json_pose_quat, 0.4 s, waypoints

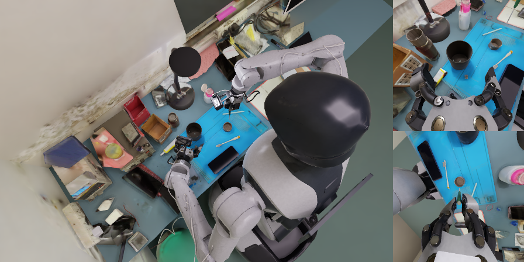R 340 -74 200, -12 32 -94, 92 -31 -23, 12. L 351 168 118, 54 -70 -45, -79 -61 0, 121. Camera 113 308 1296, 21 -16 -96, -62 -78 -1
{"right": {"position": [0.340, -0.074, 0.200], "rotation": [0.169, -0.809, -0.561, -0.042], "gripper": 0.012}, "left": {"position": [0.351, 0.168, 0.118], "rotation": [0.231, 0.767, -0.374, 0.468], "gripper": 0.121}}

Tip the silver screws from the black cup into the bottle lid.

{"right": {"position": [0.325, -0.126, 0.200], "rotation": [0.171, -0.796, -0.579, -0.039], "gripper": 0.000}, "left": {"position": [0.351, 0.167, 0.118], "rotation": [0.231, 0.767, -0.375, 0.468]}}
